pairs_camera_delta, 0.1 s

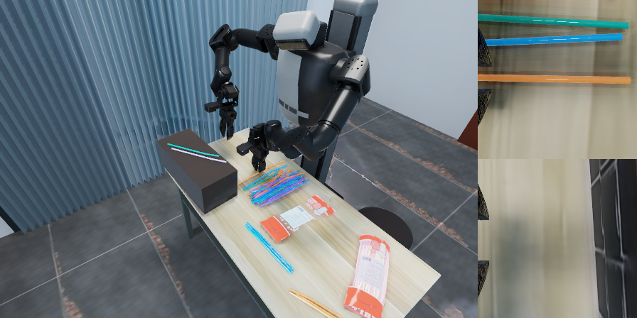R -70 -120 1482, -10 80 59, -57 -53 63, 39. L 101 59 1434, 0 76 64, -62 -51 60, 21. Camera 997, 0 -76 -65

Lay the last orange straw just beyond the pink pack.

R: position x=+0 y=+0 z=+0 rotation rx=+0.0 ry=+0.0 rz=+0.0 grip=+1 | L: position x=+2 y=+5 z=+6 rotation rx=+0.2 ry=+0.2 rz=-0.1 grip=+1
